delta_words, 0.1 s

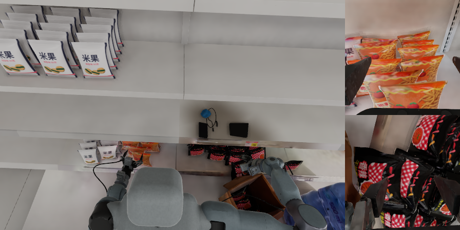R 493 1274 454, -21 89 40, -34 -45 82, 65. L -216 1217 504, 21 27 94, 98 -1 -22, 101. Camera 1602, 2 84 55, 100 -2 0

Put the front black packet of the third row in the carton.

R right 9 down 17 away 6 cw 2 tipright 1 open 10
